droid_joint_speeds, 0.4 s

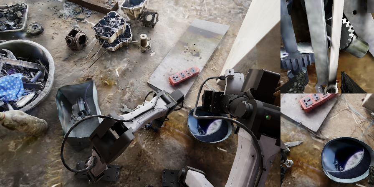R joints -13 77 100 -83 -7 -12, 280 -243 324, 51 1 -86, 1 -100 0, 94. L joints -45 114 85 -63 1 -109, 252 -59 57, -4 2 -100, 89 -45 -4, 41. Camera 48 15 865, 39 2 -92, 8 -100 1

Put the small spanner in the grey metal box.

[0.00, 0.00, 0.00, 0.00, 0.00, 0.00, 0.00, 0.00, -0.03, 0.10, -0.13, 0.01, 0.01, 0.57]
